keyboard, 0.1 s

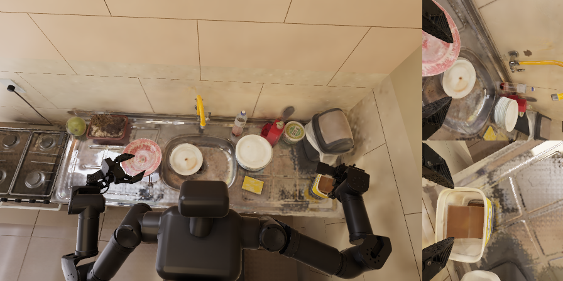R 616 1211 248, 11 99 -2, 42 -3 91, 88. L -334 1126 352, 67 50 55, 63 -1 -77, 94. Camera 1337, 0 92 38, 100 0 0

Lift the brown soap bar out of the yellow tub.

R> d5 f1 w2 k1 e1 l1 x1
